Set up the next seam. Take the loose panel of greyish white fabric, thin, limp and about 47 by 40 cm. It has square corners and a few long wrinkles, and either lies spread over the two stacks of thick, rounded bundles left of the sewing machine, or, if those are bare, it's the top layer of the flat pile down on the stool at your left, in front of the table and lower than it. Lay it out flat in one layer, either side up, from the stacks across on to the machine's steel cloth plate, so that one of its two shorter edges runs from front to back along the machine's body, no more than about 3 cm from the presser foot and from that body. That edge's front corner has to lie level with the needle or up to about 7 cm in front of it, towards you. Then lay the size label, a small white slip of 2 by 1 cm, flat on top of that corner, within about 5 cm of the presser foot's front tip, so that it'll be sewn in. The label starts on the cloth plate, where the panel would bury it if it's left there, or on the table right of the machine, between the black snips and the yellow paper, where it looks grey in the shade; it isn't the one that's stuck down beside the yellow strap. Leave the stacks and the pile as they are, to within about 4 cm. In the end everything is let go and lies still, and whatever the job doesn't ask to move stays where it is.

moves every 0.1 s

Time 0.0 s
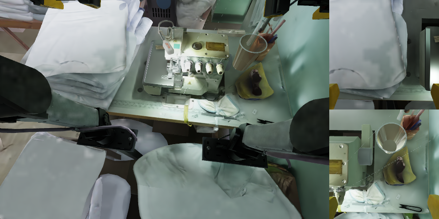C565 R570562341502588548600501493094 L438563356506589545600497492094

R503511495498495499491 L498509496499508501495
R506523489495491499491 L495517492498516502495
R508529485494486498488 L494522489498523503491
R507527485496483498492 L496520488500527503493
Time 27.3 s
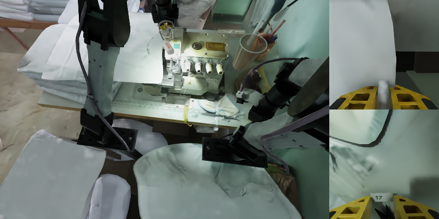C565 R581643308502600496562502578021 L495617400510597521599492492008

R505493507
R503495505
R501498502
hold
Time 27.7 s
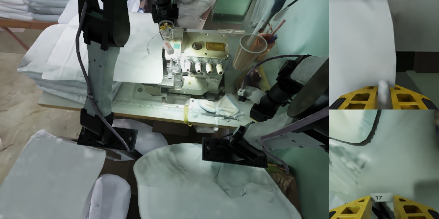C565 R582641310503600497562500578021 L495617400510597521599492492008

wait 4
R498486498500496501500 L503499500
R496471497500491502500 L506498500
R497461500503487501500 L508499500
R498459502504484500500 L508502498
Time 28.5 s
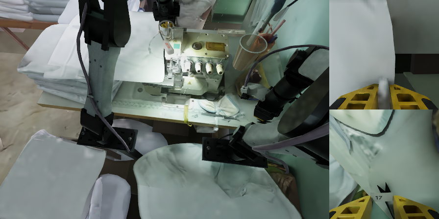C565 R581631307502600495557503582021 L497614401511597523599491492008

R491461501503483501500 L504506497497499501493
R486462501503483502500 L501506498497499502493
R488473503503486502500 L500505498
R481476505503486502500 L500505498499499501514
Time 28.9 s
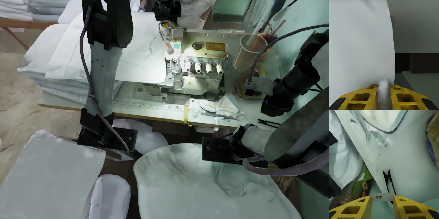C565 R578620306502600497547502588021 L498615401510597522599491492008

R473477503502486503500 L499504498
R471475502502486502500 L499505498499499501496
R468478504503487502500 L499505498
R463483503502488502500 L499505498499500501505
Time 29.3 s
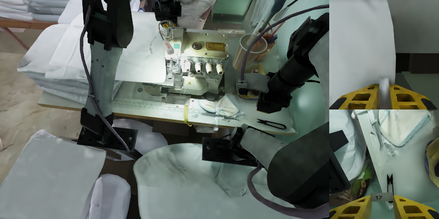C565 R568611306502600497529502596021 L498615401510597522599491493009

R469490503502491503500 L499505498499500501510
R467492503502493502500 L499502498499500501509
R462492502501492502500 L498500498
R463493501500494502500 L498498499500500501500
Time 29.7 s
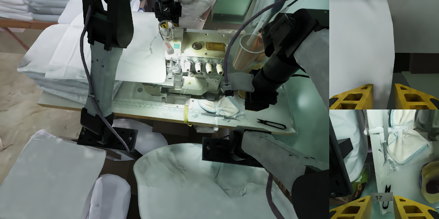C565 R557608306502600499515501599021 L498615400510597522599492493019

R463495501500496502500 L499492498501500501500
R460496501500495502500 L499487498502500500500
R462497500499496502500 L499483498
R461498499499497502500 L495478498503499500510
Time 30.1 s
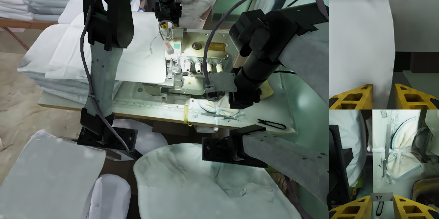C565 R545605306502600502504498600021 L498615400508597521599493493022

R458500498498497501500 L492473499504499501510
R462501499498497501500 L492470500505499500505
R462502499499499501500 L480465501506498500515
R460502500499498502500 L468460501508498500514
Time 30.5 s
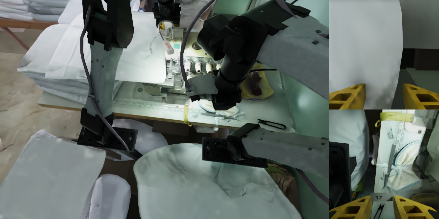C565 R533606305503600499495501600021 L496614398506598520600496494039

R462502500499498501500 L463460499507498501507
R464502499499498501500 L455463500507498502515
R464502499499498501500 L452470500506499502515
R463502499499497501500 L451474498505500502507
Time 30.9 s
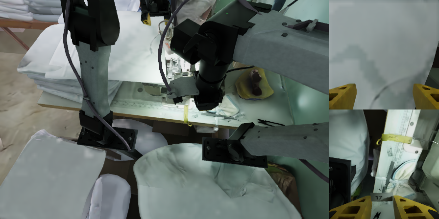C565 R522606305503600499490501599021 L483608397503597523600498497057

R471502499 L461475499505501502500
R470503499499497500500 L461473498506501502511
R466504499500496499500 L460473496506501501511
R460505499500495499500 L455472495506500501505
